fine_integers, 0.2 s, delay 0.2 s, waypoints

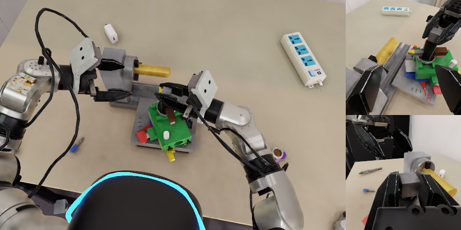R 350 75 197, 15 99 -2, 99 -15 -1, 22. L 348 162 207, 49 -76 -43, -84 -55 2, 70. Camera 46 -38 710, 44 13 -89, 28 -96 0
35015,7470,19713,-13375,-11415,-13037,2160,34809,16193,20746,20164,-10751,12632,6958

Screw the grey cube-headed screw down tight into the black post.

35167,7406,19812,-15629,-9543,-15378,0,34821,16124,20763,20121,-10704,12700,6989
